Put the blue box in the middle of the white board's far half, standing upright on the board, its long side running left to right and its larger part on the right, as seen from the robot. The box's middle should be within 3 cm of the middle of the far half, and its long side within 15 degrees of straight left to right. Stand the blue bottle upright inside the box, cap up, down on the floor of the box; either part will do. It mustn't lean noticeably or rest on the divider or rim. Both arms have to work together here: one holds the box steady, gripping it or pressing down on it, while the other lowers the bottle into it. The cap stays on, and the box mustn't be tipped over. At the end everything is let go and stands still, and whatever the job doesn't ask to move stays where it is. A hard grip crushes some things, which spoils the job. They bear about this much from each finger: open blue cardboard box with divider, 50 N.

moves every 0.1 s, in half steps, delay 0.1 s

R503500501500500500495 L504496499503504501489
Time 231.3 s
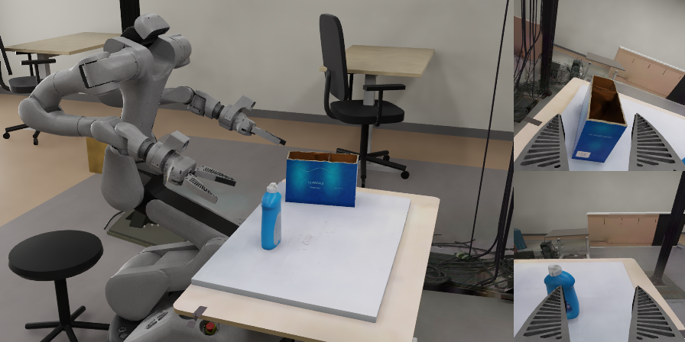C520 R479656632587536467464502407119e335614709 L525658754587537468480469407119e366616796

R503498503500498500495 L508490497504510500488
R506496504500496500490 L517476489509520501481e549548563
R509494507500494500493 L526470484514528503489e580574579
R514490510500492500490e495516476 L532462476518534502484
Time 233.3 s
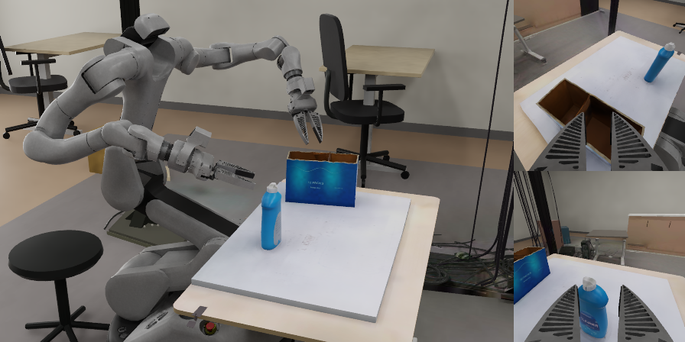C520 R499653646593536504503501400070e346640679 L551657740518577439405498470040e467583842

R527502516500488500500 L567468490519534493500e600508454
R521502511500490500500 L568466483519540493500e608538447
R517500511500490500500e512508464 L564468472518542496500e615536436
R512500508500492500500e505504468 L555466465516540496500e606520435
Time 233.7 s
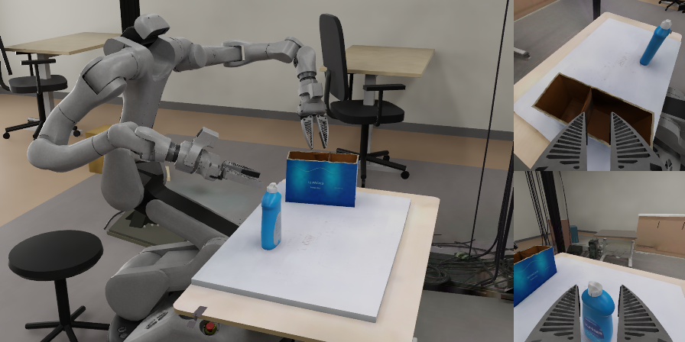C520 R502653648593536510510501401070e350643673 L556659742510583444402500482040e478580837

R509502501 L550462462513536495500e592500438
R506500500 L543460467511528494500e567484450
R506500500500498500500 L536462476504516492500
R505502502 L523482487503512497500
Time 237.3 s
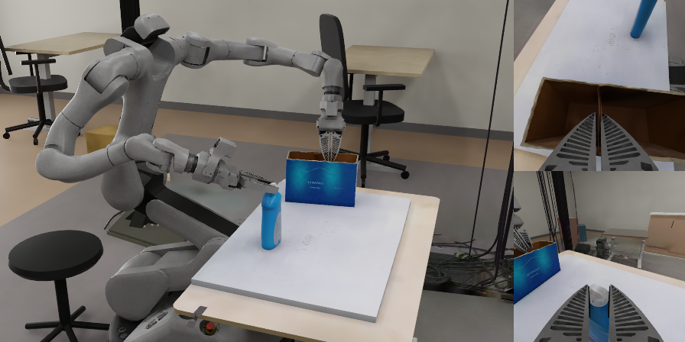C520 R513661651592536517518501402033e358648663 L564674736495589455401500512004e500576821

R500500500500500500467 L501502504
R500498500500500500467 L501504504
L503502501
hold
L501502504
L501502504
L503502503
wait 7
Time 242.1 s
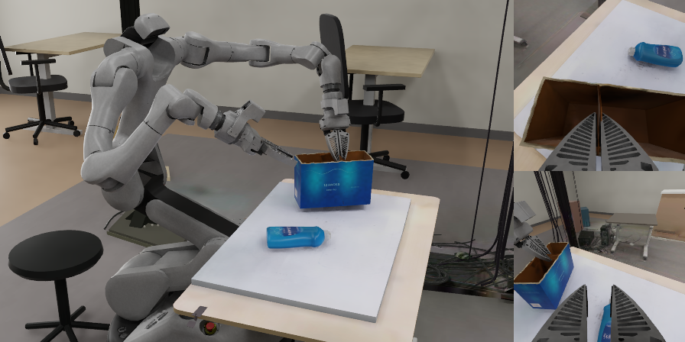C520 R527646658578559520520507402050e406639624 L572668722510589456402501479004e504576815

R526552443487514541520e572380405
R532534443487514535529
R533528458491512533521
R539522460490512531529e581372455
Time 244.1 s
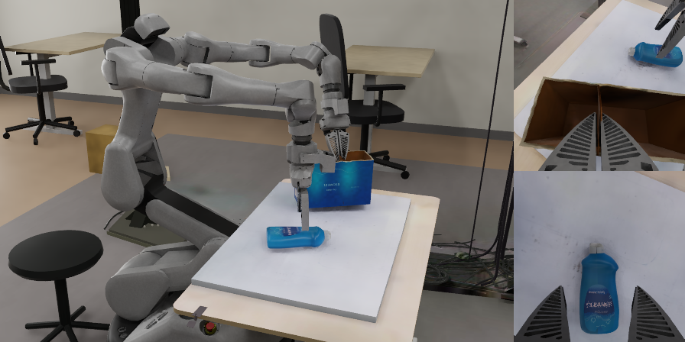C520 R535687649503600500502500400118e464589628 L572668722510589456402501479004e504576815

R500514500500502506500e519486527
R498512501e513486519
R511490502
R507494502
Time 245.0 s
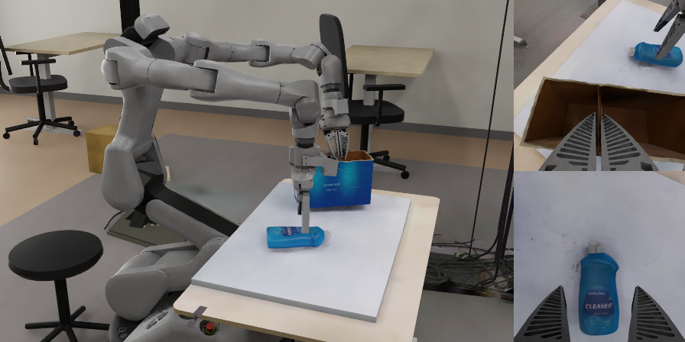C520 R535689649500600500502500400118e466588632 L572668722510589456402501479004e504576815

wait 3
R500510500
R501518502
R498538505
R498546505
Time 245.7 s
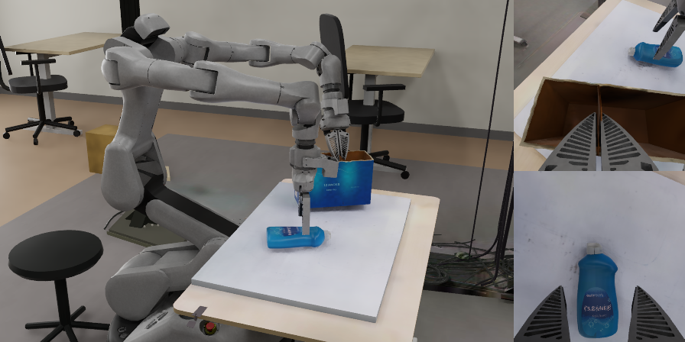C520 R535691648500600500501500400118e466589632 L572668722510589456402501479004e504576815

R496538506e502504506
R498532507e504498505
R506522504
R504520500
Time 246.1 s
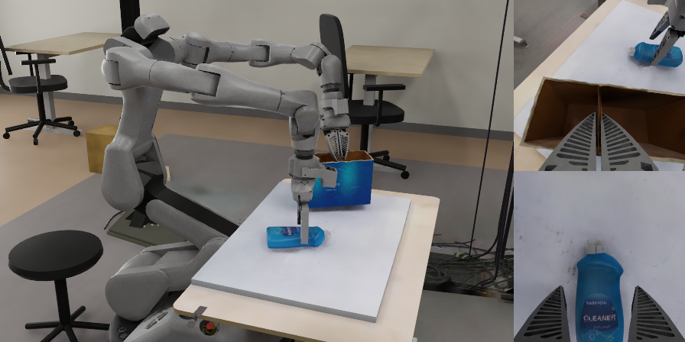C520 R535698650501600501501501400118e466591633 L572668722510589456402501479004e504576815

R497524499
R496522500
R496518500
R496516500e503492503
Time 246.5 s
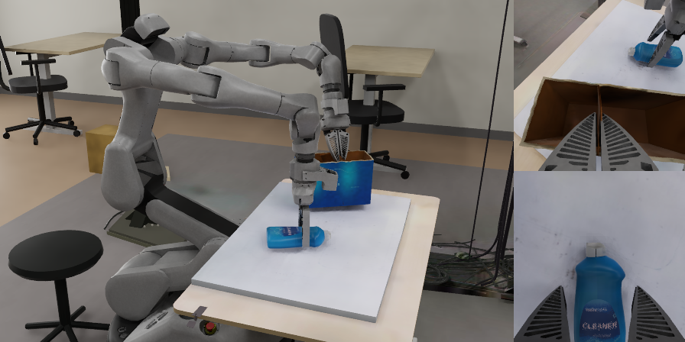C520 R535701650501600501501501400118e466592634 L572668722510589456402501479004e504576815

R496518500e503490503
R506506504
R504508505
R500508500500498500460
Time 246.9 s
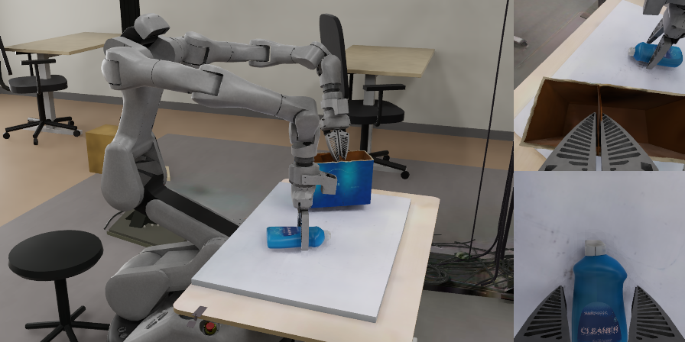C520 R535703650500600500501500400118e467591634 L572668722510589456402501479004e504576815

R497506499498498501460
R496506500498500501460
R496506500500500500460
R496506500501500502460
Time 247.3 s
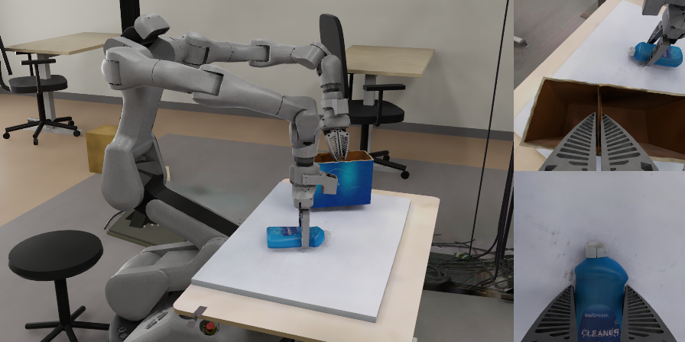C520 R535703650501600500501500400085e467592635 L572668722510589456402501479004e504576815

R496504500501500502460
R495504498
R493504498
R495504498
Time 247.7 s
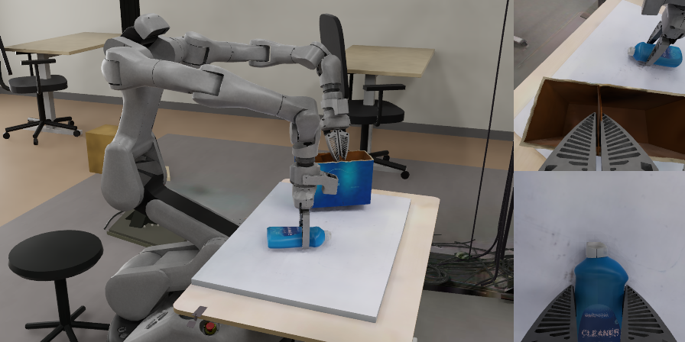C520 R536704650501600501501500400085e466591634 L572668722510589456402501479004e504576815

R495504498
R496504500
R495504498
R496504500
R496504500
R496504500
R496504500
R495504498
R495504498
R496504500
R496492500499500498490
R496478500498500494490
R499450498498502488490
R509422495497504480490
R508416488497506474490
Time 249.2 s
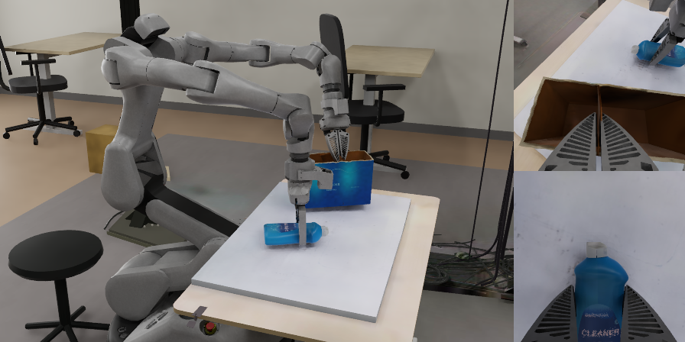C520 R533699650505600499501499400085e462587626 L572668722510589456402501479004e504576815

R506420487497506469490
R500440483498506465490
R495454476496506461490
R487466475498508460490
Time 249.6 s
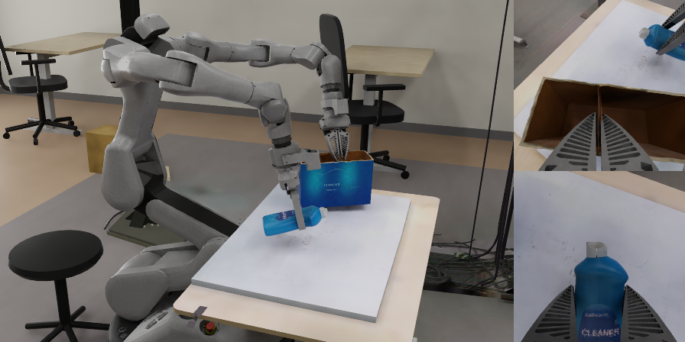C520 R533686647530595495497495400084e444580609 L572668722510589456402501479004e504576815

R482472475498510460490
R482474475496510461490
R478478476496508461490e393526469
R476480477498508460490e390530479
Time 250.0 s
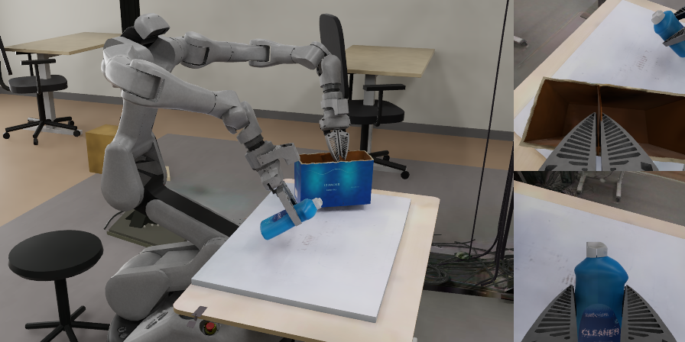C520 R530681642552585490492493401084e425583600 L572668722510589456402501479004e504576815

R481472477498508460490
R480474475498510460490
R474482476499510462490
R473484474500510464490
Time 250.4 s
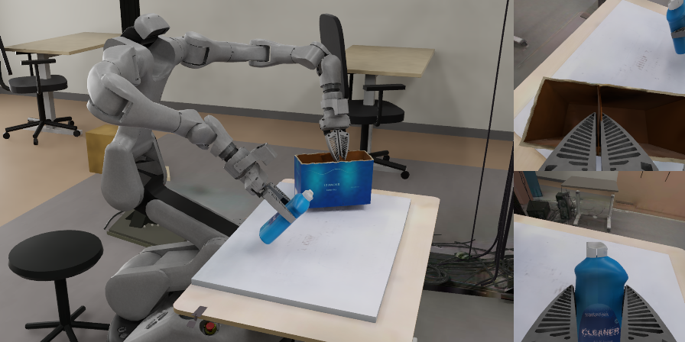C520 R526675637576563484485493401084e403591598 L572668722510589456402501479004e504576815

R473486472498508465490
R471488474497508463490
R471492472498510465490
R470494471498510465490
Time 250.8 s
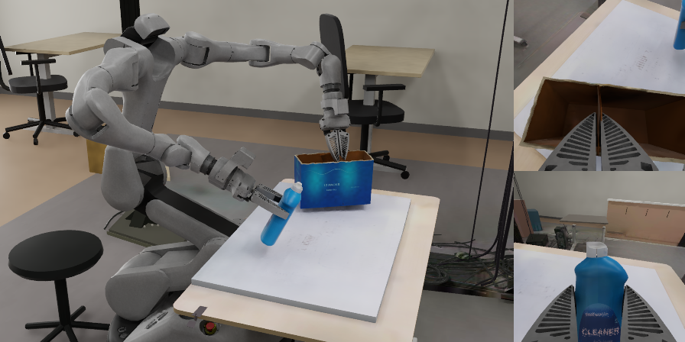C520 R522670632589540478478495403084e390598600 L572668722510589456402501479004e504576815

R471492474497506463490
R471500479496506465490
R458518477496508467490
R451544482497508474490e428606554
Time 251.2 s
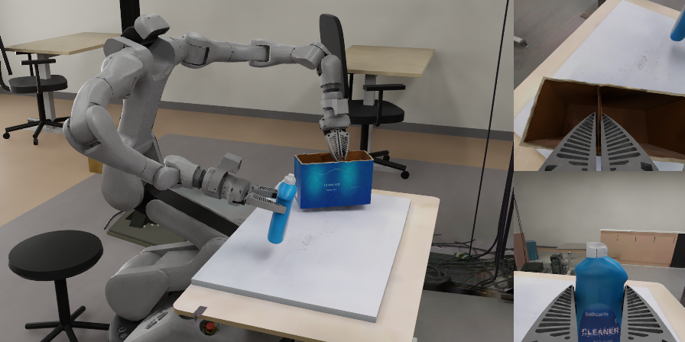C520 R522663628595516474474498403084e385608604 L572668722510589456402501479004e504576815

R451554484498506477490e440602556
R453560488499506481490e450588555
R458564496500504489490e462570548
R469556507
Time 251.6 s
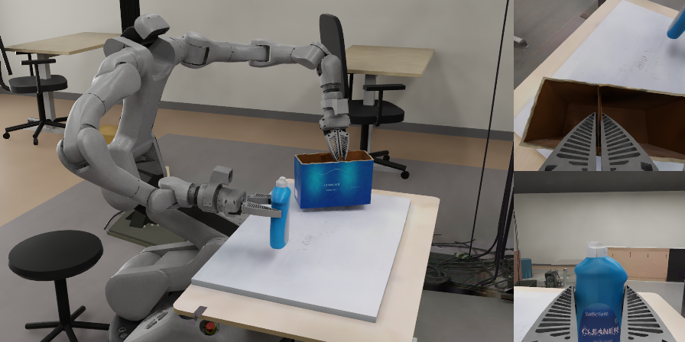C520 R518667625596502471471500404083e379620610 L572668722510589456402501479004e504576815

R492520507502500499490
R503504503500500494490
R504504500498500494490e487528524
R504506499499500496490e482528526
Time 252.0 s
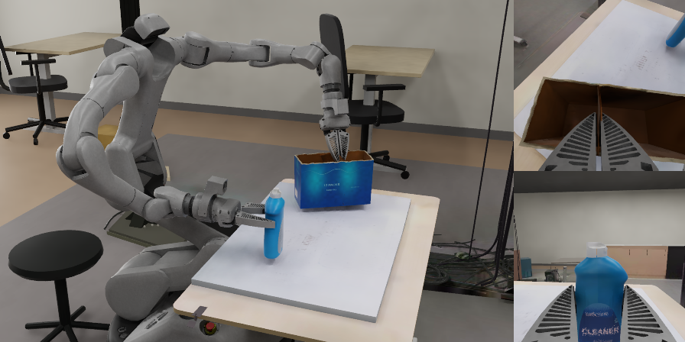C520 R516672625596501470470501404083e377625614 L572668722510589456402501479004e504576815

R492524507500500500490
R494516507
hold
R503492497
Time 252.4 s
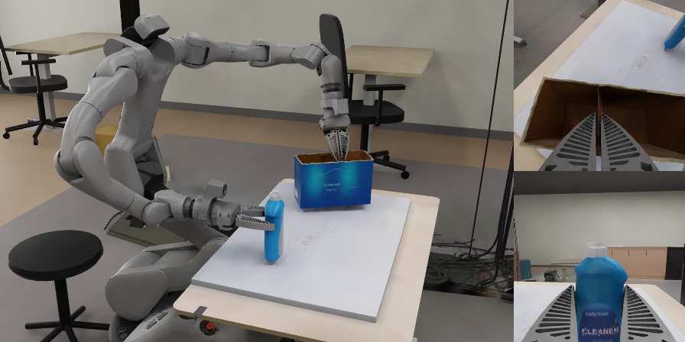C520 R515675626595501470470501405083e375629617 L572668722510589456402501479004e504576815

R503492497
R503492497
R501496497
hold
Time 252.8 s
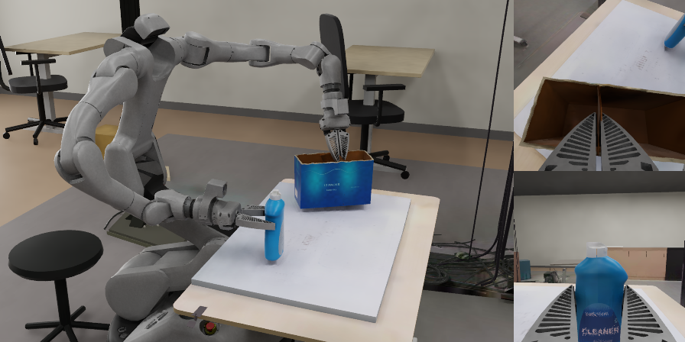C520 R515674626595500470470501405083e375629617 L572668722510589456402501479004e504576814

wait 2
R500504500 L502500495500496500500
R500508500 L505500490500492500500
R501518502 L509500473500484500500
R501526502e484524527 L511502460501478502500
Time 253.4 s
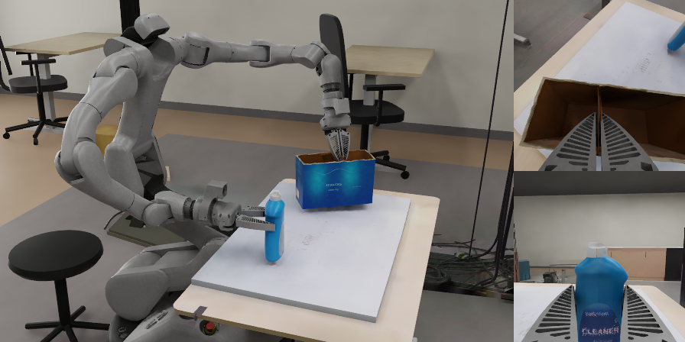C520 R515675625595500470470501405083e374630618 L574667720513589456403501474004e505577813

R500524504e479524531 L510506447501472502500
R491532510 L513508442501468502500
R495522508 L505514438501468504500e527518441
R500506504 L500516436501468504500e528496436
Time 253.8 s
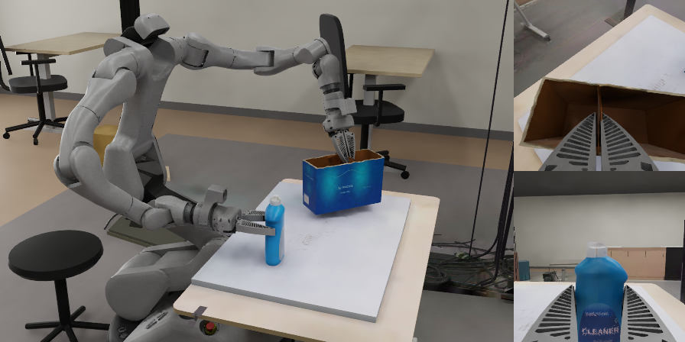C520 R515678625595499470470501405083e372633622 L577666709521589459411501455004e509582805

R499506503501498502537e483508517 L516498434502462499500
R501506502501498502537e480510520 L522494428502458499500e525508423
R484516510501500504533 L515498418502458499500e524508414
R481510511500500504508 L513498414502456499500e521502411
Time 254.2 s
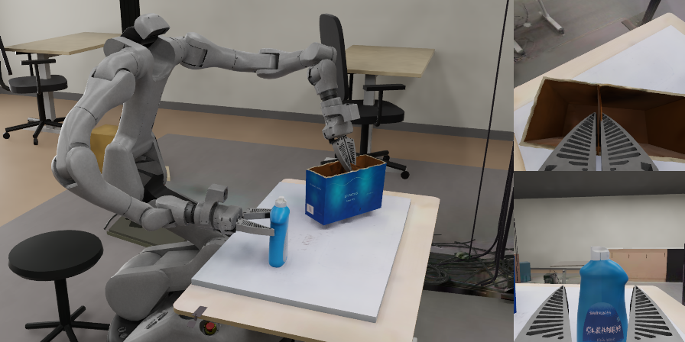C520 R515678625595499470470501405117e369633624 L579667697529589466423500436004e513583792

R465484515 L511498413500454500500e515496409
R445472518500496504500e448458492 L508498418500456500500e512484412
R460484513500496504500e451472501 L507494449499476498500
R463492516500486513493 L507490450499478498500
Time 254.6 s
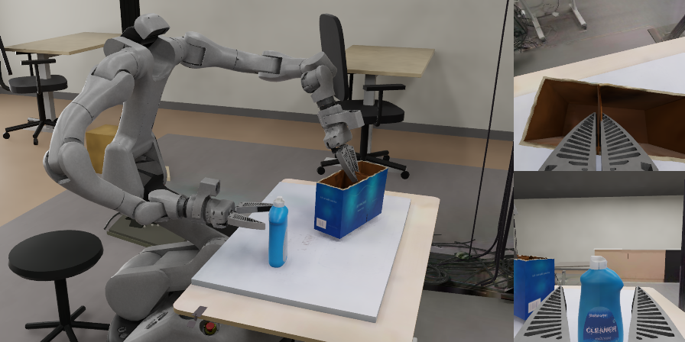C520 R509672626595499470470501405118e366628621 L580668684536590474441500419004e516581778

R467472510501478515493 L504498441500470500500
R477454502500470517490e500354419 L514478422498464494500
R489454500499466520495e482360451 L520468420497466492500
R491478510497474516500 L514472446498480494500
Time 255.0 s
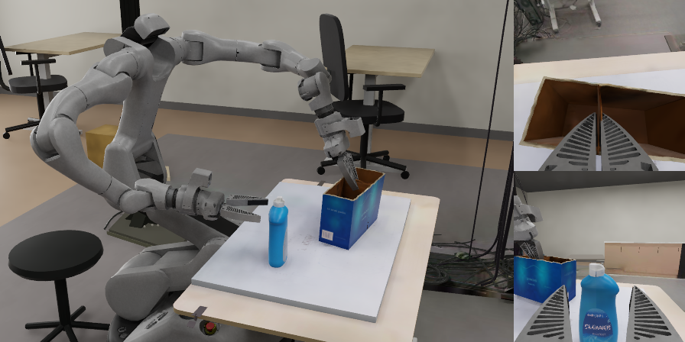C520 R506664625598506483483499402108e362611612 L579671674539590483459501409004e515570763

R474500516503470525494e429424522 L510484458499486496500
R471500513503464531494e396442549 L503504469499484498500
R469504503502468529500e395456556 L500502472499488498500
R461500487502466533493e397458557 L503502484
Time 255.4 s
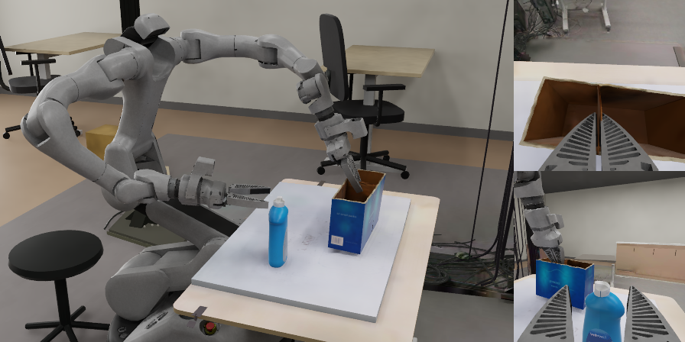C520 R509657627599509495495498400100e357603613 L579669665542590487470501405004e511565750

R456502480500468534493e414460549 L505508496
R457504482501472532500e437468536 L502514499e489482483
R462514489502482523500e463482522 L503512501e486476480
R481510501501486515500 L508492493
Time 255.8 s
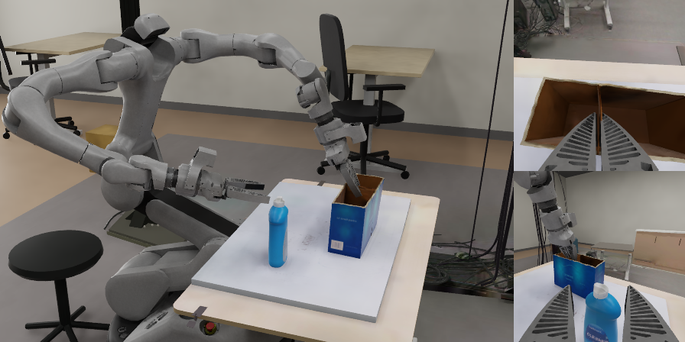C520 R505654625596524513513498401093e346599619 L579672665542590488471501404004e509564746

R497498503500484513500 L507500495
R498498501500484513500 L503508501
R497502503500484511500 L503510503e494492489
R497502503501490508500e506504498 L503508503e491488488
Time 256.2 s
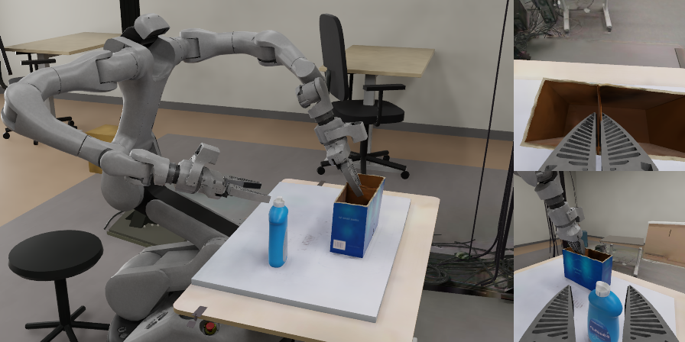C520 R505653625592531523525500403093e346598618 L579673665542590488471501404004e508562744

R499500503501492508500e508506497 L505498496
R503494503501490508500 L504504499
R501494502500492504500 L503504501
L503502501
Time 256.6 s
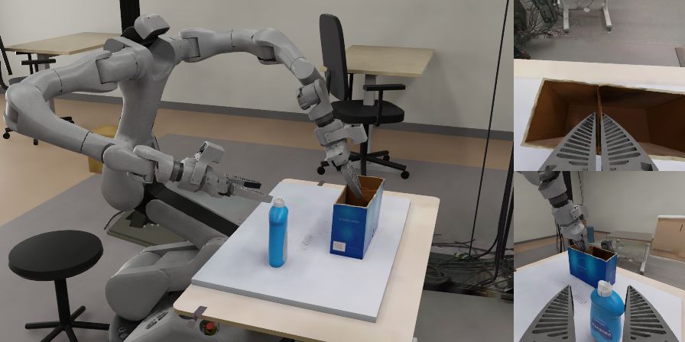C520 R506654625590535527529501404093e348599617 L579673664543589488471501404004e508561743

R496498501 L503502503
R496498501 L503504503
R497498503 L503504503
R496502501
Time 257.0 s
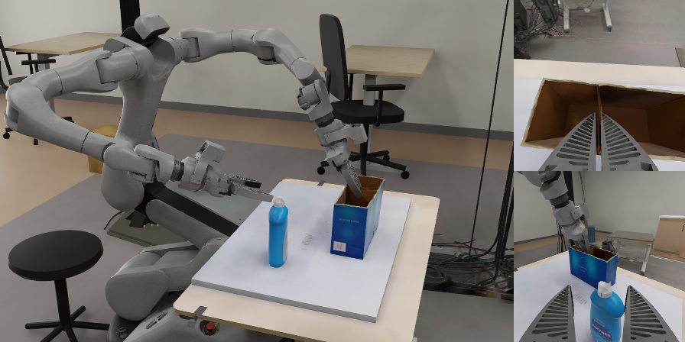C520 R506653625589535528530501404093e349599617 L580673664543589488471501404004e508561743

R496502501
hold
hold
hold
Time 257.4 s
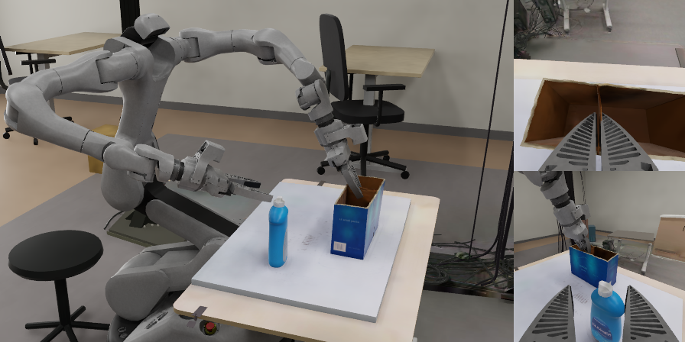C520 R506653625589535528530501405093e349598616 L580673664543589487471501404004e508561743

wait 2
R509504497500496500476
R519508493500494500476
R533512492499492498481
R539514496499492498494 L500502500
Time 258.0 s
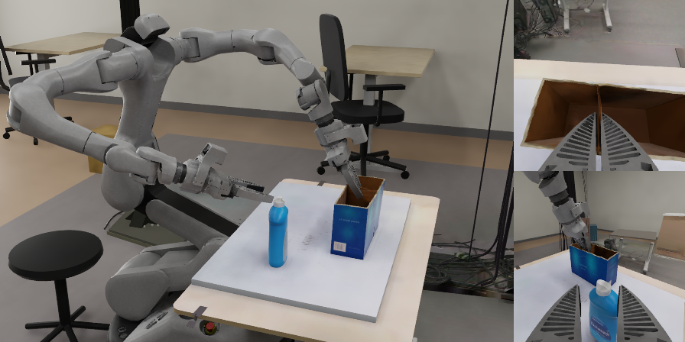C520 R508655624588536531532501405066e352599615 L580673664543589487471501404004e508561743

R535508498499494498500
R529506504499496498494e528516490 L501504502
R524510508499498498494e519520495
R527496503 Le495492493
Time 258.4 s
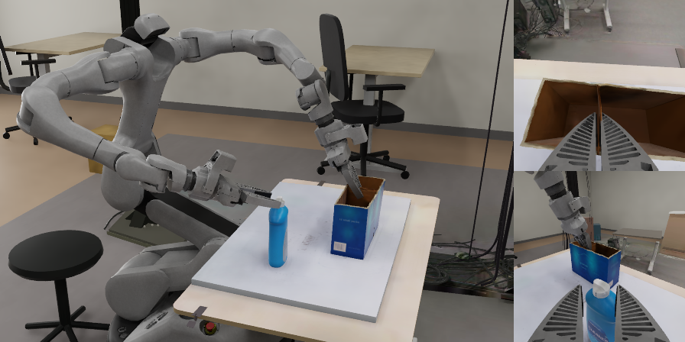C520 R513659625587536534535503407057e359600611 L580673664543589487471501404004e507561743

R522498501 Le495490491
R515502501
R513502500
R511502500e503522503
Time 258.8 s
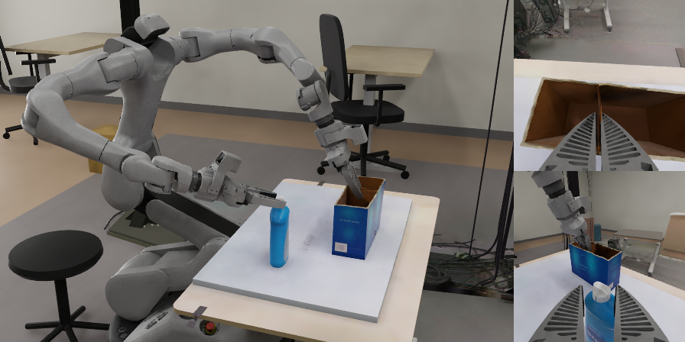C520 R516660626587536534536501407055e361601610 L580674664543589488471501404004e507560742

R511502500e502528506
R519488499
R514494503
R507500502498500501460
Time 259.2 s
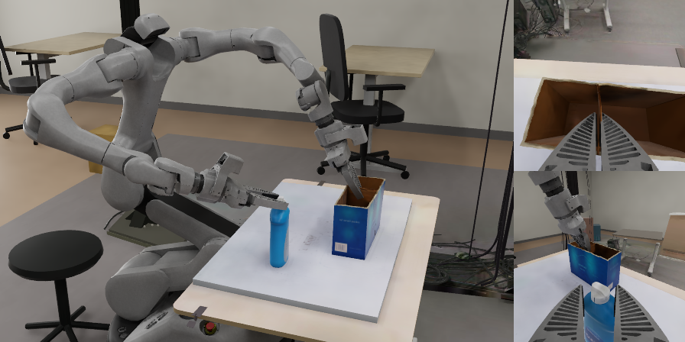C520 R517661626587536534536502407055e362604610 L580674664543589488471501404004e507560742

R506496498499500498460e500514504
R504498499499500498463e498514505
R504494500499500498467
R503496501500500500467
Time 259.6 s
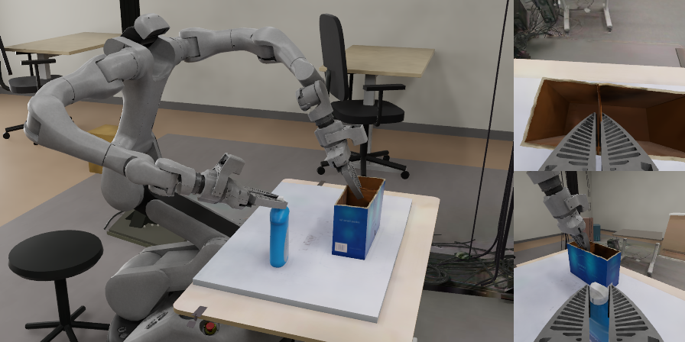C520 R518661626587536534535501407033e362605611 L580674664543589488471501404004e507560742

R501498502500500500467
hold
hold
hold
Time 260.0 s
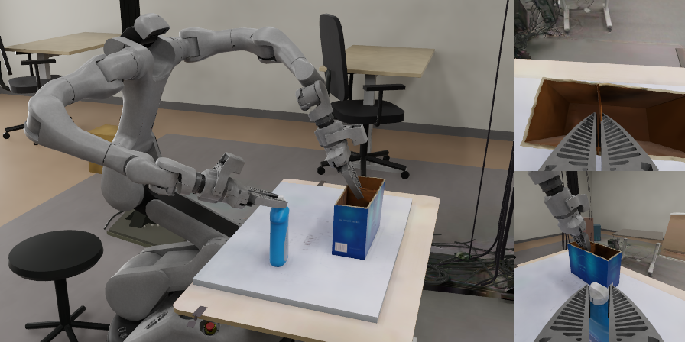C520 R518661626587536534536501407033e362605611 L580674664543589488471501404004e507560742

hold
hold
R500492500
R502482499
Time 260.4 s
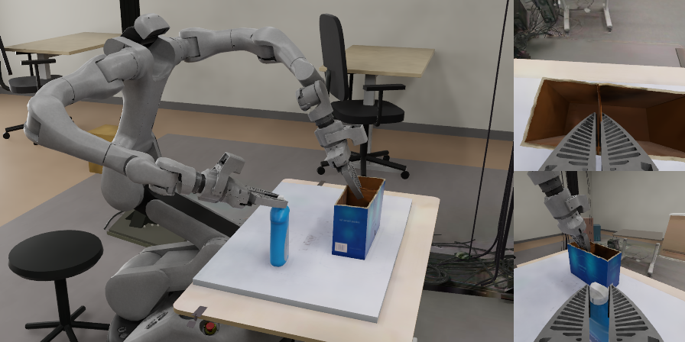C520 R518661626587536534536501407033e362605611 L580674664543589488471501404004e507560742

R502454499
R500440504e485526516
R500422506501502502490e485528516
R506396500499504498490
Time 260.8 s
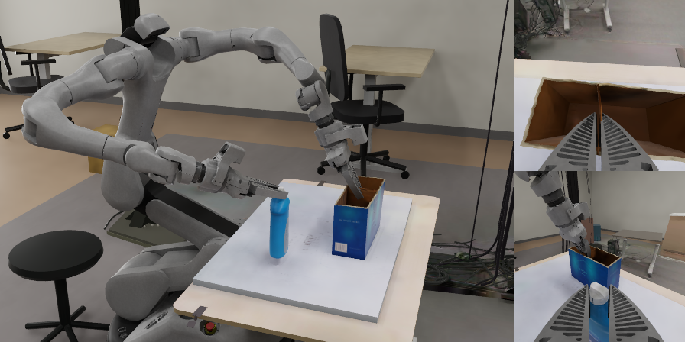C520 R518652626587537533535501406033e361607612 L580674664543589488471501404004e507560742

R507384502501504497490
R503390503502504499490
R506388504500504500490
R506386504500504500490
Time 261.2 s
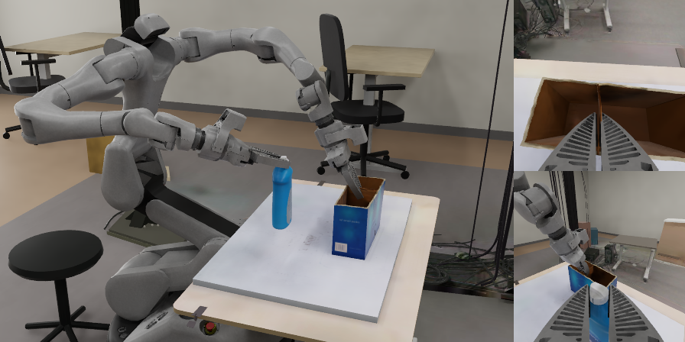C520 R520629626588535531532501405033e362607612 L580674664543589488471501404004e507560742

R521398505500504500490e542484476
R534412507498504501490e555476471
R555436505497504499490
R570462500497506499490
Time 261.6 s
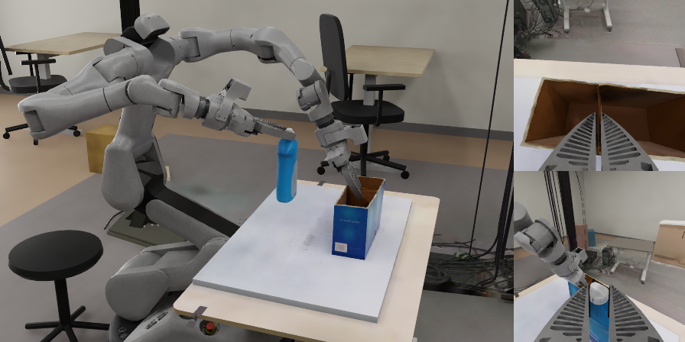C520 R524611627589536528529502404033e369603607 L580674664543589488471501404004e507560742

R569480502
R570482504499504498490
R576486504
R579488505499504498490
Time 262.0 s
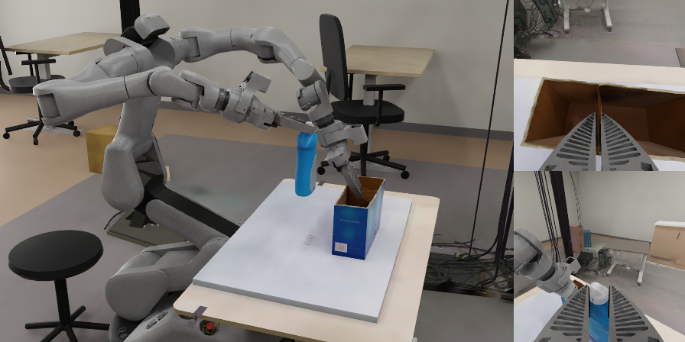C520 R538612628589538525526503403033e380595602 L580674664543589488471501404004e507560742

R568454499497504492490e573516477
R587432500496504489490e596522477
R602432505497504491490e629554486
R617430510497504491490e658572499
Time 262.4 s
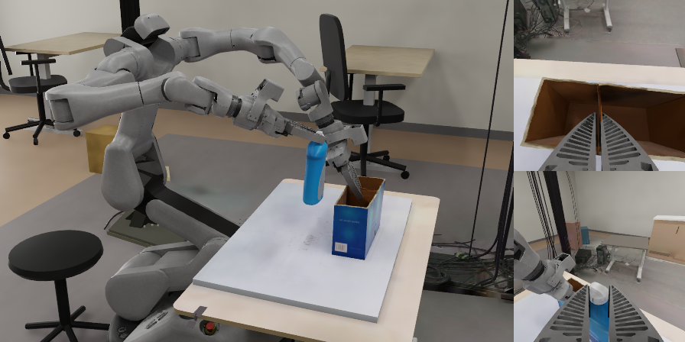C520 R544615627589539523523504403033e389599601 L580674664543589488471501404004e507560742

R601430520496502489490e640560504
R604434540497500491490e644552515
R596438546498500490490e629536521
R556456524499500492490
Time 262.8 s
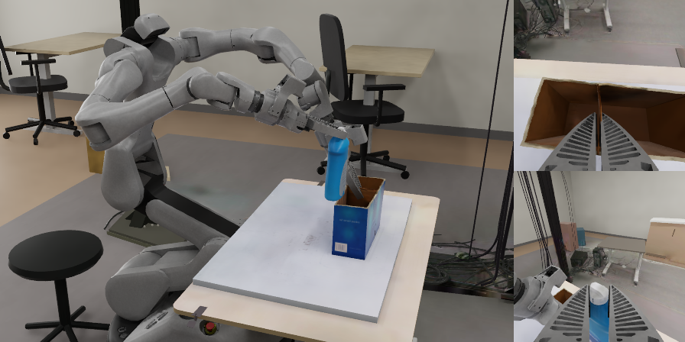C520 R560611630590538520521501402033e408609602 L580674664543589488471501404004e507560742

R532486524
R531510531
R530514542
R526508537
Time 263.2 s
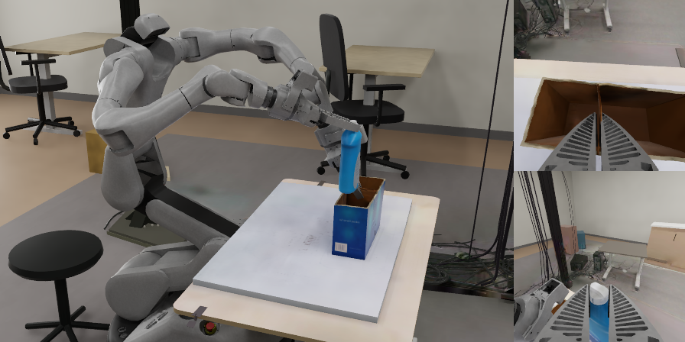C520 R568610636591536520521500402033e419613605 L580674664543589488471501404004e507560742

R520506527
R516506522
R514506516
R514506514
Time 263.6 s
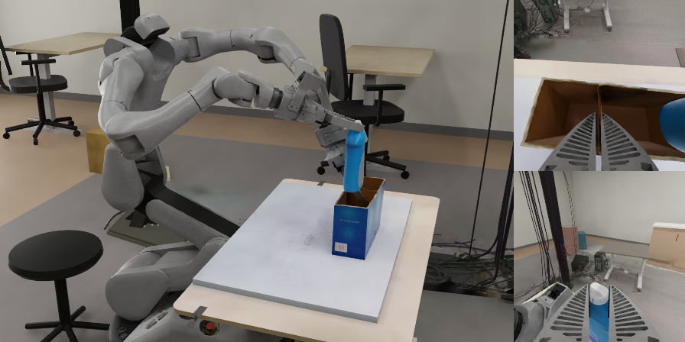C520 R571611642591536520521501402033e423615608 L580674664543589488471501404004e507560742

R510504511
R509504507
R508504504
R508504504
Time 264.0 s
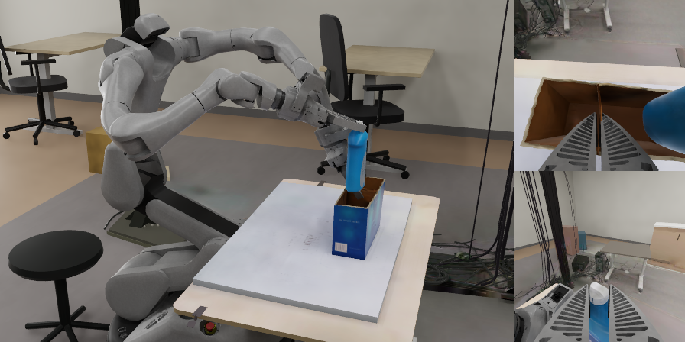C520 R573612645591536520521501402033e426616609 L580674664543589488471501404004e507560742

R508502504
R507504506
R505502502
hold
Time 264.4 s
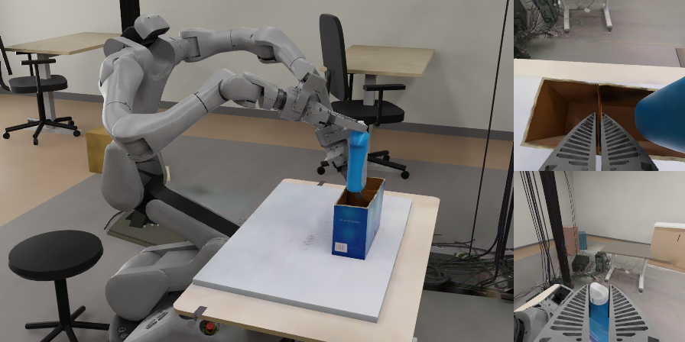C520 R574613646591536520521501402033e427617610 L580674664543589488471501404004e507560742

R503500497
R502502495
R500502496
hold
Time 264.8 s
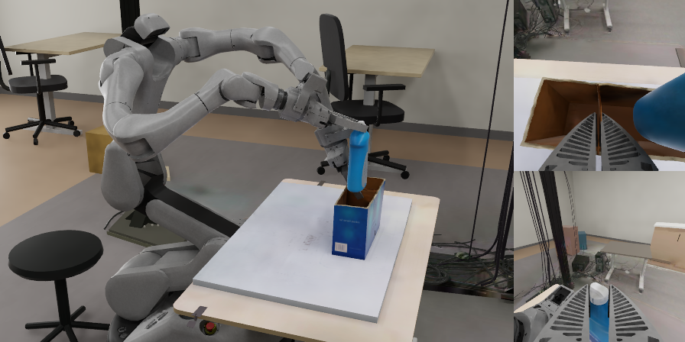C520 R575613646591535520521501402033e427617610 L580674664543589488471501404004e507560742

hold
R500516500 L500502500
R500532500
R500556504503502501490
R498570505
